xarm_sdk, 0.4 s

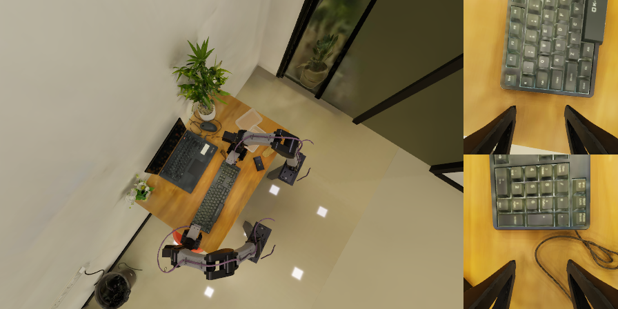R 329 -135 47, -4 39 -92, 100 0 -4, 55. L 330 360 45, 1 -42 -91, -99 -12 5, 53. Camera 259 74 1307, 8 -17 -98, -89 -46 1
right.set_servo_cartesian([329.0, -134.8, 46.6, -177.4, -22.9, 88.7])
right.set_gripper_position(522)
left.set_servo_cartesian([329.6, 359.8, 44.8, 177.1, -24.6, -81.8])
left.set_gripper_position(502)

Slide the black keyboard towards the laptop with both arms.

right.set_servo_cartesian([326.6, -127.1, 46.2, -178.3, -23.1, 89.0])
right.set_gripper_position(521)
left.set_servo_cartesian([326.0, 365.2, 47.8, 179.4, -23.9, -82.5])
left.set_gripper_position(504)
